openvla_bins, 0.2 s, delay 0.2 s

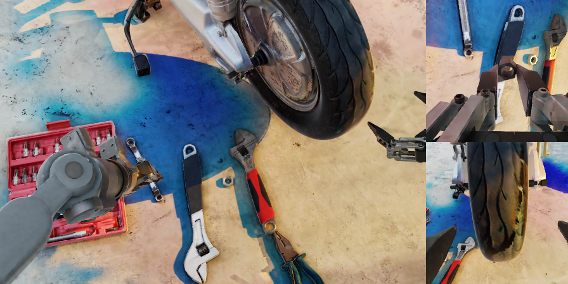R 299 -57 927, -49 -53 69, 84 -51 20, 101. L -116 70 1105, 33 4 94, 82 -51 -27, 19. Camera 1191, 0 -39 -92

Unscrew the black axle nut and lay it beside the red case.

128 128 128 128 128 128 255 122 145 138 117 109 137 0
